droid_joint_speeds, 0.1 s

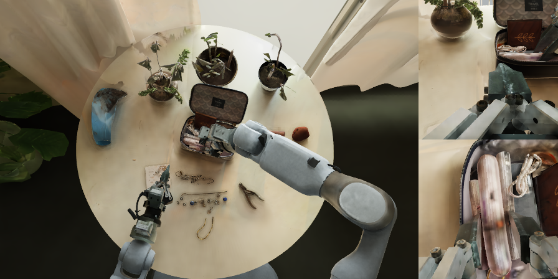R joints 35 77 -94 76 80 -27 -23, 516 128 40, 5 46 -88, 99 -11 0, 31. L joints 100 -69 -30 -128 -15 10 -4, 416 225 98, 95 -12 -27, -13 -99 -1, 0. Camera 269 71 1353, 20 3 -98, 15 -99 0

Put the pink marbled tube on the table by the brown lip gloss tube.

[0.01, 0.00, 0.00, 0.00, 0.01, -0.01, 0.00, 0.64, 0.00, 0.00, 0.00, 0.00, 0.00, 0.00, 0.00, 1.00]
